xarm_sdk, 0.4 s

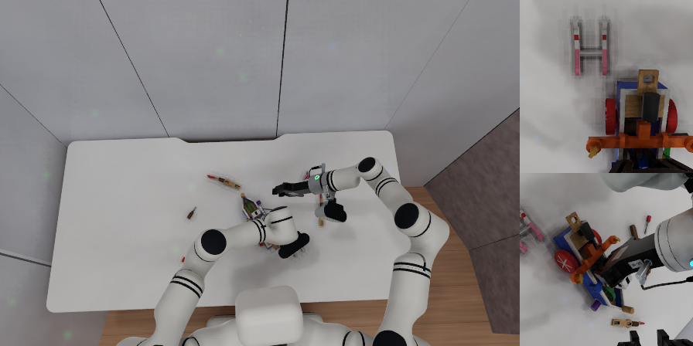R 430 -48 176, 10 71 -70, 4 70 72, 24. L 364 9 57, 24 15 -96, -54 84 0, 15. Camera 68 22 1350, 34 -1 -94, -3 -100 0
right.set_servo_cartesian([430.4, -47.6, 175.6, 134.2, 2.4, 174.6])
right.set_gripper_position(329)
left.set_servo_cartesian([364.1, 9.0, 56.6, 179.9, 16.3, -147.6])
left.set_gripper_position(200)

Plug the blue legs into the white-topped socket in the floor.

right.set_servo_cartesian([430.5, -47.6, 175.6, 134.2, 2.4, 174.5])
right.set_gripper_position(346)
left.set_servo_cartesian([365.5, 10.1, 53.7, 179.6, 16.2, -147.8])
left.set_gripper_position(0)
